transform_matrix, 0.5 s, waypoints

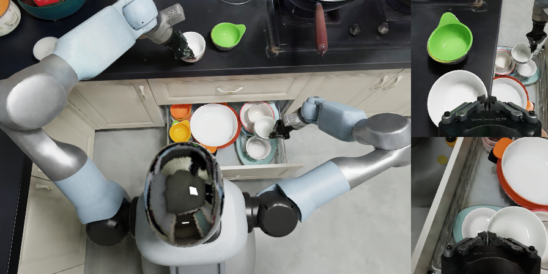R 349 -349 440, -6 37 -93, 97 25 4, 4. L 530 -14 834, 14 -45 -88, -98 -17 -7, 5. Camera -28 -30 1645, 31 -2 -95, -4 -100 0
right matrix: -0.245 0.968 -0.061 0.349 0.895 0.249 0.370 -0.349 0.374 0.036 -0.927 0.440; gripper: 0.004
left matrix: 0.117 -0.983 0.143 0.530 -0.877 -0.170 -0.450 -0.014 0.467 -0.073 -0.881 0.834; gripper: 0.005

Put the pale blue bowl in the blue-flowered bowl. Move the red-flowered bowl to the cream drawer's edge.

right matrix: -0.245 0.968 -0.062 0.302 0.895 0.250 0.370 -0.335 0.374 0.035 -0.927 0.385; gripper: 0.000
left matrix: 0.120 -0.982 0.148 0.530 -0.877 -0.175 -0.448 -0.015 0.466 -0.076 -0.882 0.803; gripper: 0.030
